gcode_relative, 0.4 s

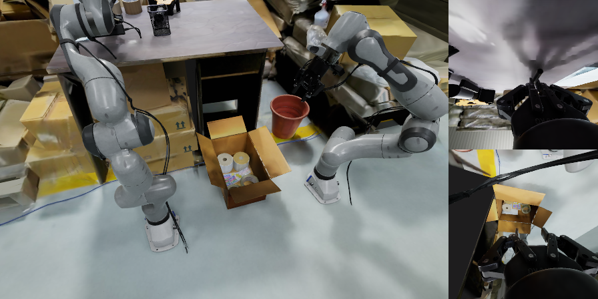R 130 -248 592, -8 46 -88, -99 -17 0, 61. L 588 477 778, 72 1 -70, -1 100 1, 10. Camera -572 286 1195, 62 -18 -76, -27 -96 0

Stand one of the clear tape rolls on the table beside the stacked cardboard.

T1 G91 G1 X0.0 Y0.0 Z0.0 A0.0 B0.0 C0.2 S62.5
T2 G91 G1 X-1.7 Y-0.6 Z8.7 A-0.2 B-0.7 C0.3 S30.0
